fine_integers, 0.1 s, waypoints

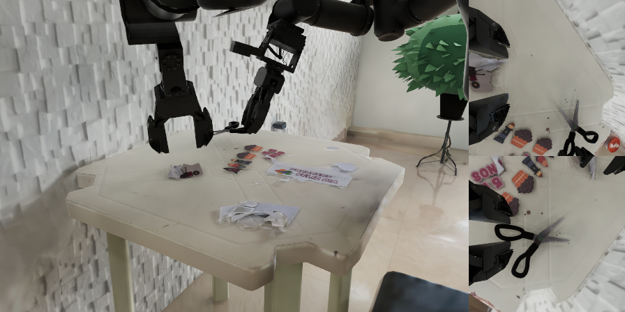R 500 -129 41, 29 27 -92, 69 -72 0, 31. L 539 106 43, 21 -36 -91, -73 -68 10, 62. Camera 40 716 305, 48 -81 -34, -86 -51 0
50028,-12908,4124,-27265,-10935,-5649,3068,53926,10582,4274,26202,-11023,5024,6231

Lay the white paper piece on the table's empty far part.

50020,-13126,4049,-27246,-10978,-5628,579,52627,11668,3149,26454,-11404,5558,8236
